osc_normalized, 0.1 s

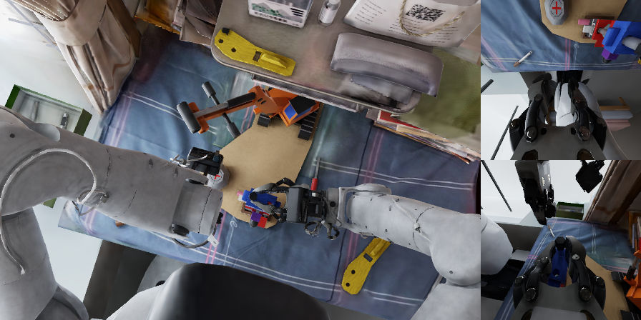R 301 -3 233, -15 98 -11, 99 15 2, 18. L 236 101 221, 0 -1 -100, 0 -100 1, 28. Camera 218 8 1192, 16 4 -99, 27 -96 0

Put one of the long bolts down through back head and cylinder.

[0.002, 0.001, -0.017, 0.000, 0.000, 0.000, 1.00, 0.000, 0.000, 0.000, 0.000, 0.000, 0.000, 0.53]
